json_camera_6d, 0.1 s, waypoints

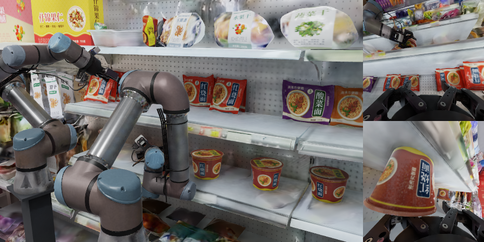R -142 141 1579, -13 -3 99, -97 21 -12, 88. L -297 -179 1469, 57 39 72, -73 -17 66, 88. Camera 632, 0 -97 -24
{"right": {"position": [-0.142, 0.141, 1.579], "rotation": [0.207, 0.977, 0.057, -0.969, 0.213, -0.123], "gripper": 0.088}, "left": {"position": [-0.297, -0.179, 1.469], "rotation": [-0.379, 0.906, -0.188, -0.729, -0.167, 0.663], "gripper": 0.088}}

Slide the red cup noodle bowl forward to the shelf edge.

{"right": {"position": [-0.132, 0.145, 1.567], "rotation": [0.201, 0.978, 0.060, -0.971, 0.207, -0.121], "gripper": 0.088}, "left": {"position": [-0.297, -0.179, 1.469], "rotation": [-0.379, 0.906, -0.188, -0.729, -0.167, 0.663], "gripper": 0.088}}
